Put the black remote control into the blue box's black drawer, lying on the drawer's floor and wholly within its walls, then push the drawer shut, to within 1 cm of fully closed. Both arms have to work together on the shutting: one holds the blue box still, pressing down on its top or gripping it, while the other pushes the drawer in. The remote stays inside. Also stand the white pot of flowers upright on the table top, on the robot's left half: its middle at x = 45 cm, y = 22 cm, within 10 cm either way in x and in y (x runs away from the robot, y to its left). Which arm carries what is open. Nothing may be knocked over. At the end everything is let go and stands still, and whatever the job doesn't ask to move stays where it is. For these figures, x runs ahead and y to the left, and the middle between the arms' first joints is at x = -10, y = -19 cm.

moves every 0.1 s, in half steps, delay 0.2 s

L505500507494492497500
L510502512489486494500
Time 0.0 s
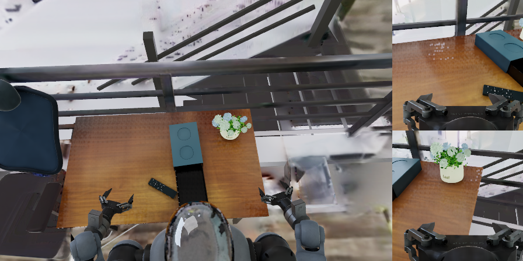C563 R582792330475558577596501530103e586744182 L418792323519558579597501476104e437757180

L523496522487480494500e363418482
L526496526483474493500e271358490
L538514516471472490493e246360537
L545522513464466487493e266398593
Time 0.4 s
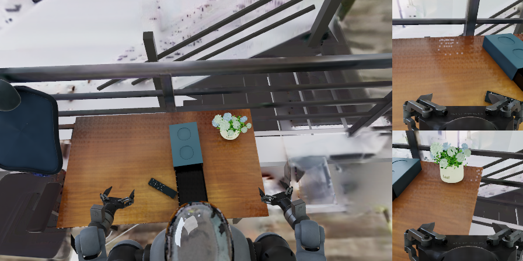C563 R582792330475558577596501530103e586744182 L418790328512561579599496487104e428754181

L547528511460462486493e303456633
L547528509457462488500e349512662
L545524509457462490495e377540688
L543518508457462490500e397544707
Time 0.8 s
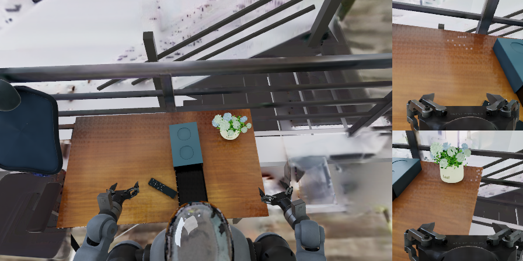C563 R582792330475558577596501530103e586744182 L423791333504569572599487507097e397743192

L544514506459462492494e418540716
L542512506463464492500e451542707
L544508504469468493494e428452712
L545502511479472493500
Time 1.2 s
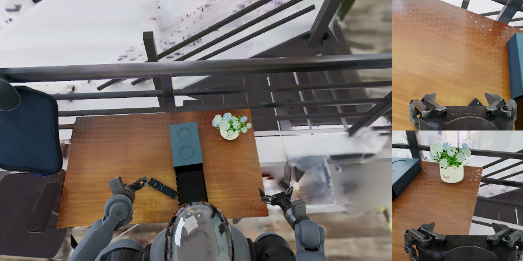C563 R582792330475558577596501530103e586744182 L431794335495584554592483535091e381748224

L536508501478470497494e446356688
L543510494477466495495e481368681
L549514485475462494493e506372679
L553514482472458496495e526390670
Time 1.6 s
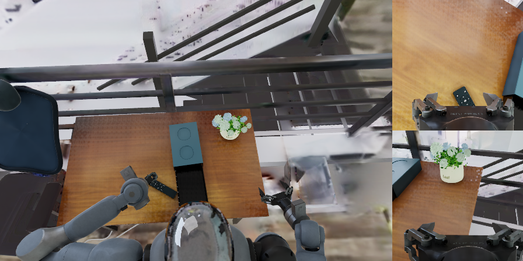C563 R582792330475558577596501530103e586744182 L443797335494592538583484553085e371735260

L531508493484472500500e525420617
L529504498488478500495e530456581
L542512486482476495500
L538510491488484496500
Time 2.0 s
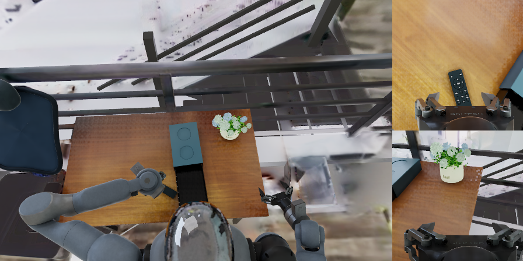C563 R582792330475558577596501530103e586744182 L453799331492597522569490572079e374719286

L529508494490486497495
L530508488490486497500
L525508494492488497500
L521506493492490497500
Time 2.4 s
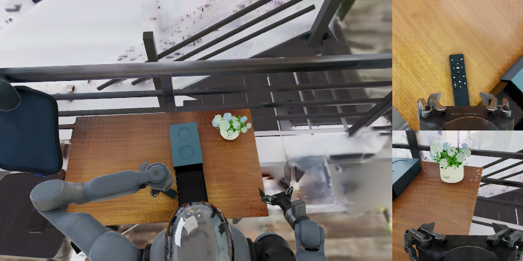C563 R582792330475558577596501530103e586744182 L461801328493599512559495581074e379719296

L517506494494492497500
L515504496496494499500
L511504496496494499500
L510502498496494497500
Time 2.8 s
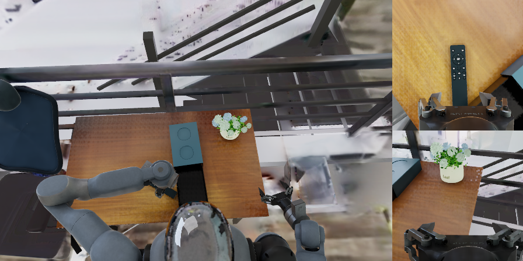C563 R582792330475558577596501530103e586744182 L465802326494600507553497585073e382720299

L510504498496494497500
L510504498496494499500
L511502496496496499500
L506502499
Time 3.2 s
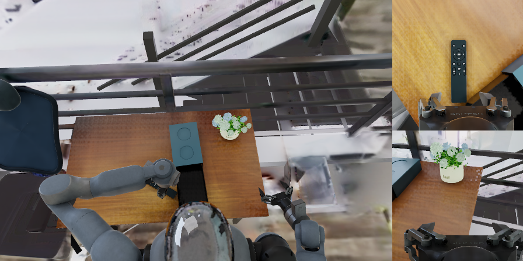C563 R582792330475558577596501530103e586744182 L467803326496600504550499586073e384721301

hold
hold
hold
hold
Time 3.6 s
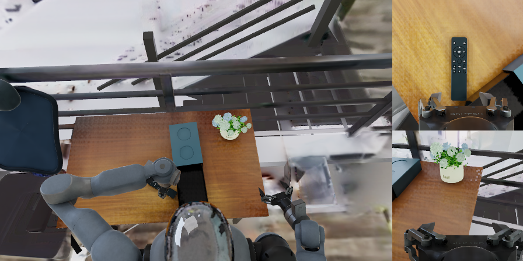C563 R582792330475558577596501530103e586744182 L468803326497600502550500587073e384722301

L482518510500500500500
L465536519
L452550521500498502492
L455554520500500502492
L466540513500500502494e488528470
L476534509500498500494e494532475
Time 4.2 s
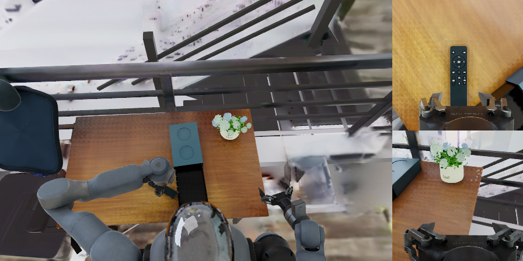C563 R582792330475558577596501530103e586744182 L462811329497600503550499586068e381724296

L487536504498500500495
L487522504500500502460
L495506503500500500460
L500500500500500500470
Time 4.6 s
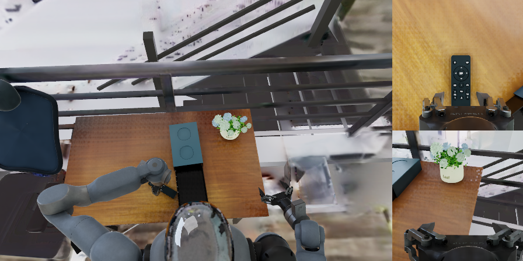C563 R582792330475558577596501530103e586744182 L458818331496600502550500587056e380728292

L498500498500500500485
L498500500500500500484
L500500500500500500484
L500482500
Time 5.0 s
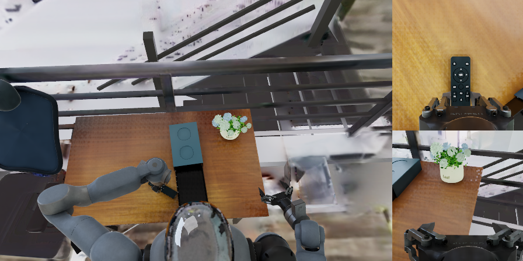C563 R582792330475558577596501530103e586744182 L458818331496600502550500587037e380728292

L500464500
L500446502
L500438500e494486497
L502448502e494482501
L502460502
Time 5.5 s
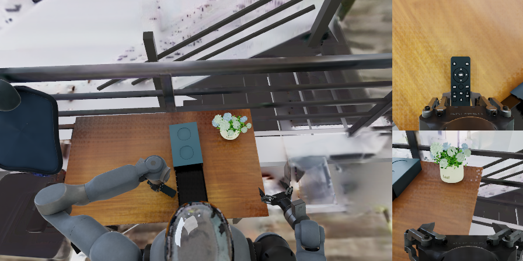C563 R582792330475558577596501530103e586744182 L457810331496600501550501587037e379725293

L500478500
L500492502
hold
hold
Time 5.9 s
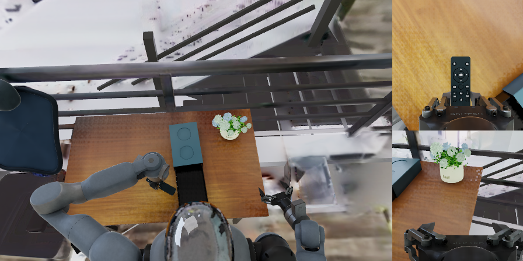C563 R582792330475558577596501530103e586744182 L457804332496600502550500587037e379722294

hold
L522494503500510500490
L544490506500518500490
L561486511500526500490
L565488514500528500490
L553490514500522500490
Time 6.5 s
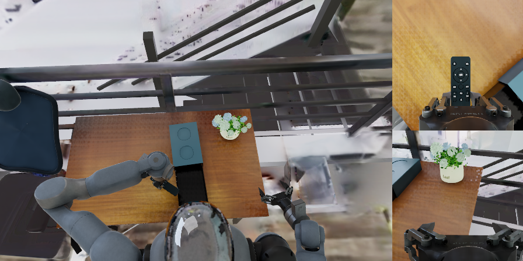C563 R582792330475558577596501530103e586744182 L464802332497600502558500582037e382720299

L553494508500522500490
L564494507502528500490
L558496505500524500490
L556502502500524500490
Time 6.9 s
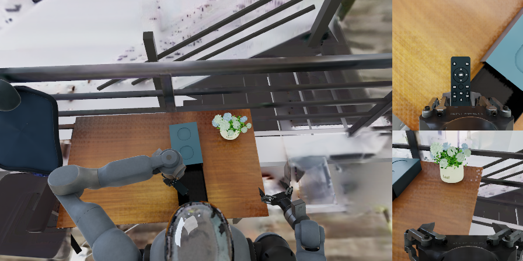C563 R582792330475558577596501530103e586744182 L476800334497600503572500569037e391719309

L563508499500528500490
L559508499500524500490
L536534503502514500490
L524560504502510500490
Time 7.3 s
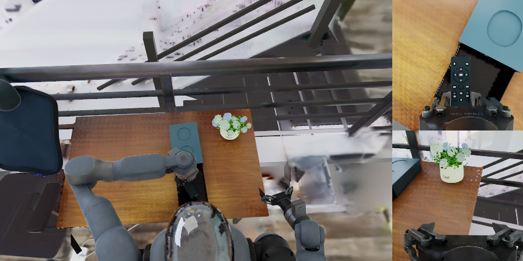C563 R582792330475558577596501530103e586744182 L489801333498600503584500554037e401720317

L513552494498506500490
L506538499
L501538504
L500538500
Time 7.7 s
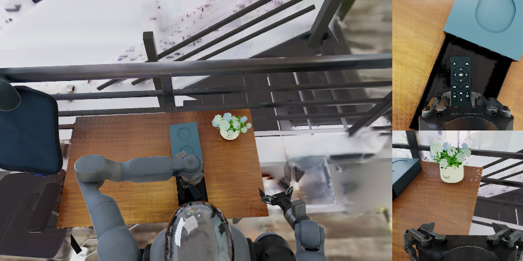C563 R582792330475558577596501530103e586744182 L493810333499600504587499549037e406724320

L502532500
L502518500500500500518
L502506500500500502518
L502500502502500500515
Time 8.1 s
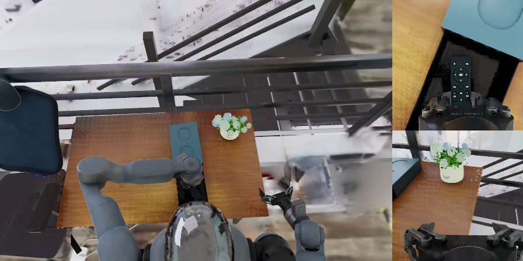C563 R582792330475558577596501530103e586744182 L493816333499600504587500549038e406727319

L501500504502500500505e499508496
hold
hold
hold
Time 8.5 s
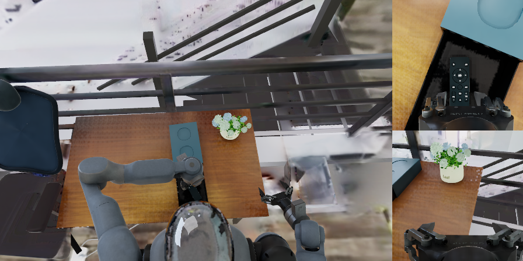C563 R582792330475558577596501530103e586744182 L494817333498600504587500549053e407728319

L499478504
L499456506
L499434508
L499424508
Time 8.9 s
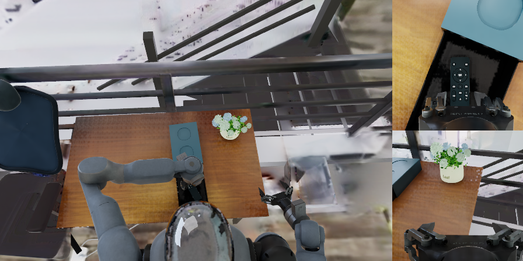C563 R582792330475558577596501530103e586744182 L493814334498600504587500549054e407726319

L501436510
L499452508
L498474502
L498492502
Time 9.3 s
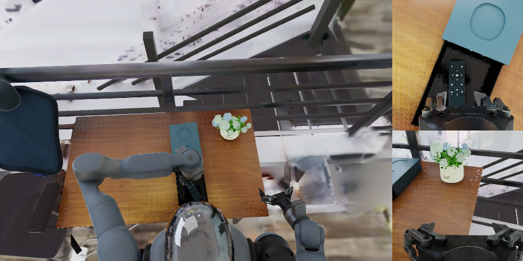C563 R582792330475558577596501530103e586744182 L494801335498600504587500549054e406720321

L499500496
L498500498
hold
R473508490500492500488 L497498508506508501500
R448514480500484500488 L495496519512514504500
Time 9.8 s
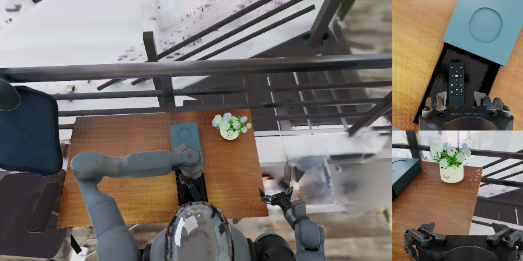C563 R582792330475558577596501530103e586743182 L493799336498600504587499549054e406717321

R433518474500482500472 L494494525516516504493
R433518474502482500478e522460489 L496494526516516504493
R429520471502480502486e525462492 L496494524516516504494
R455516479498486502500 L498496516510512501500
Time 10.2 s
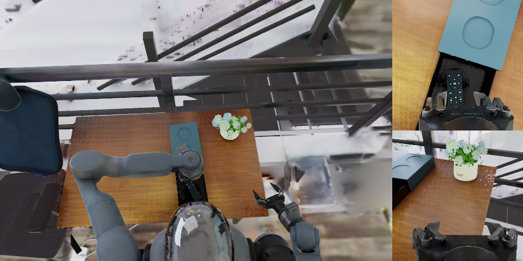C563 R573794327468558575592500539081e587740181 L492798340496599513591498541050e406715321

R456514481498488502479 L498496516510512501494
R443516475500484500479 L494494525516514504494e497466504
R431518472502480500486 L494494525518516505500e499458504
R450512481502486500500 L497494520512512504500
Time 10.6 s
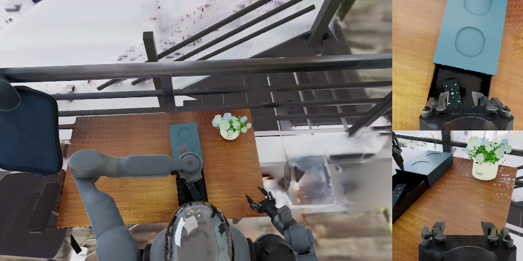C563 R562798322460558571587501549061e590735180 L491797344496597522595497531044e405713321

R452514481500486502478 L498496516510512503494
R441518475500482500478 L496494526516516502494
R433522472500480500485 L494496525516518502500e494468497
R452514481500488502500 L496498516510512501500e500464500
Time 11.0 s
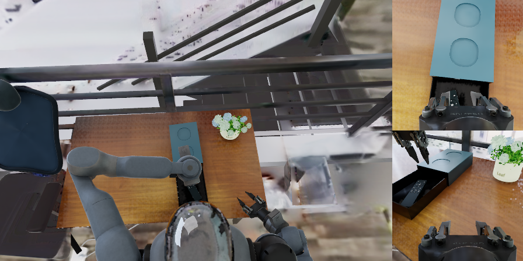C563 R550801318451557567581500559041e592734180 L491796349496595533598496522039e405707322

R454514483500488500482 L495494519514512502494
R442516479502484500482 L495494523516514502494
R433516476502484502488 L493498523516516502500
R454514483500490500500 L495498518512512502500e498472498
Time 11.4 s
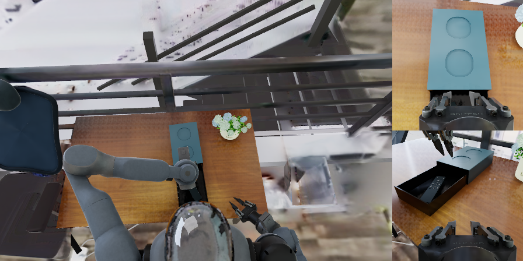C563 R539804313444557561574500567022e595734182 L490795354499591542599496511034e404702321

R452512485500492500492 L496500516510512501494e498470498
R440516483500490500493 L498494526516516500494
R430516480500490502500 L492498525516516500500
R451512487500494500500 L494500513510510501500
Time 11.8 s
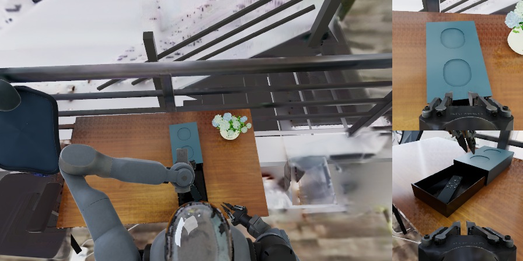C563 R528807309440556557568499573008e596737183 L489795359503586551600496501028e402698320

R451512487500496502495 L496500516510512499494
R439514487 L498498526516518498494
R432518484500498500500 L490502527516516498500
R437514487 L491502531521520497493
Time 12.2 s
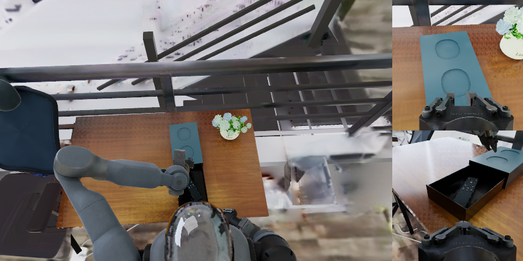C563 R516810306437556554565499576000e594740185 L488794364509580559599496490023e399697317

R445512490 L488502539525524496494
R469506493 L486508538525524496491
R490502497 L486510540525524494494
L484510542523524493494
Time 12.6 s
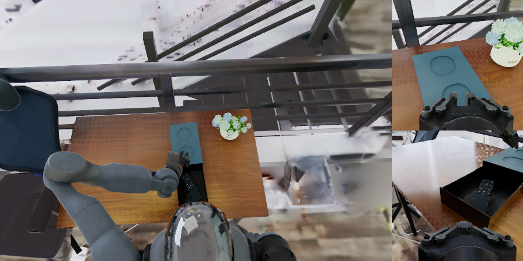C563 R504812304437556554564499577000e590745185 L488794371523568569596496472015e392697312

L481510546523524495500
L486516551523520495491e479534477
L489524549519514497494e490540488
L491522535510508498500
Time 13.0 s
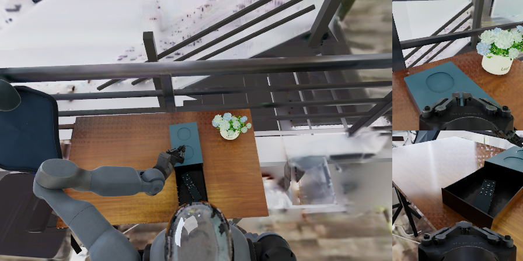C563 R504812304437556553564499577000e590745185 L487795380541553574588498453005e386700306

L498520524504504499500
L504522517
L506522513
L504516511
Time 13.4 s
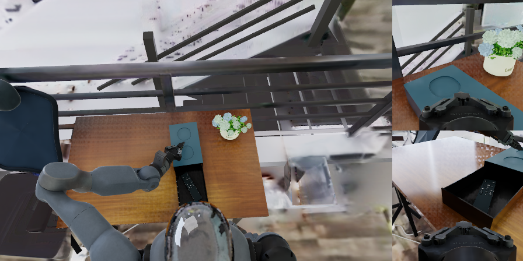C563 R504813304437556553564499577000e590745185 L486799386546548575585499448000e386705306

L507514509
L505508507
L501508504
L502510502
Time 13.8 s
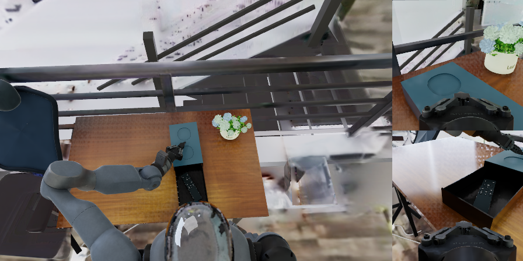C563 R504813304437556553564499577000e590745185 L487803387546548575585499448000e388707308

L502512500
L502512500
L500512500
L500512498e498512498
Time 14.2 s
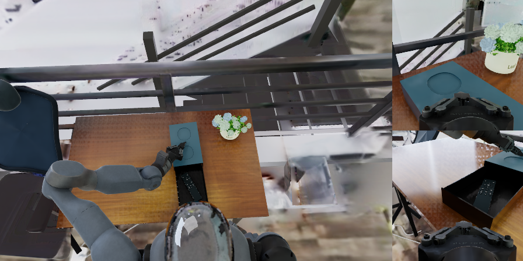C563 R504813304437556553564499577000e590745185 L487804388546547575585499448000e388708308

L498510498e499512496
L497512495
L497510495
L497510495
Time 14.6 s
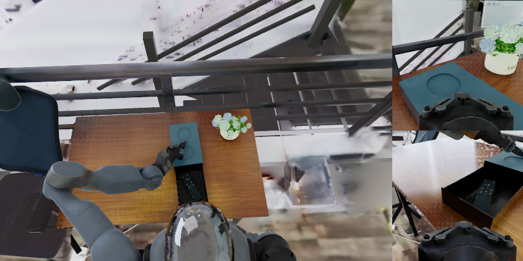C563 R504813304437556553564499577000e589746185 L488804388546546575585499448000e388709308

L497510495
L497510495
L497510495
L497508495
L497508495
L497508495
L497508495
L497508495
R493502519 L497510495
R489504537 L497512495
R485500548 L497512495
R484500552 L497512495
R485496562 L497512495
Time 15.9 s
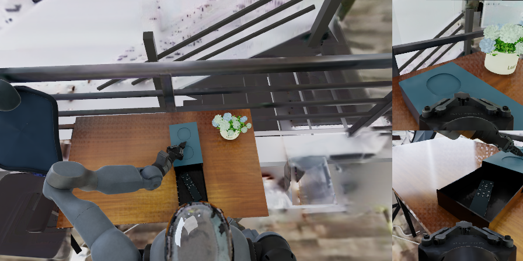C563 R503813308437556553564499577000e588751189 L488804388547546576585500448000e388710308

R486496571e497566564 L497512495
R489496559e502552557 L497512495
R490498557 L497512495
R489498563 L497512495
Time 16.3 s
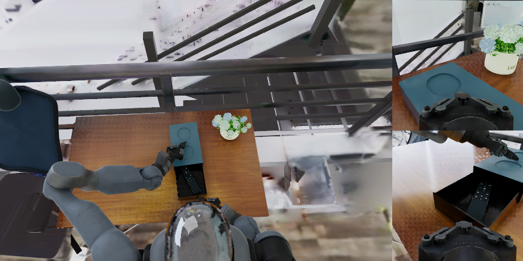C563 R500813321437556554565499576000e586763199 L488804388547546576585499448000e388710308

R489496563 L497512495
R489496563 L497512495
R486498567 L497512495
R489498561 L497512495
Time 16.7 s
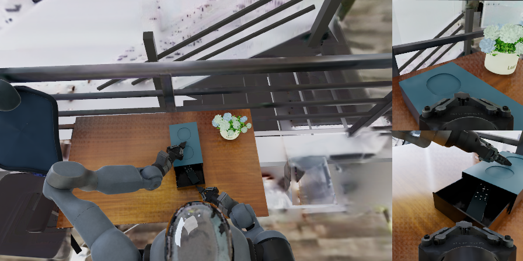C563 R499813333437556554564499576000e584773210 L488804388547546576585499448000e388710308

R490498555 L497512495
R489500549e503522559 L497512495
R490498543e506516553 L497512495
R495502534 L497512495
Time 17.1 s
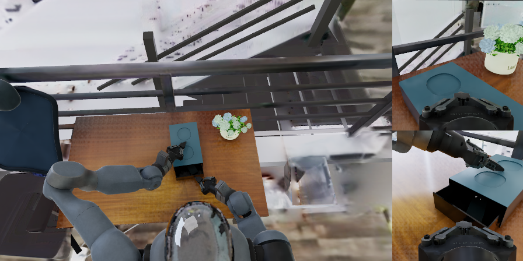C563 R497813346437556554565499576000e581779222 L488804388547546576585499448000e388710308

R496500524 L497512495
R495500518 L497512495
R494498515 L497512495
R494498515 L497512495
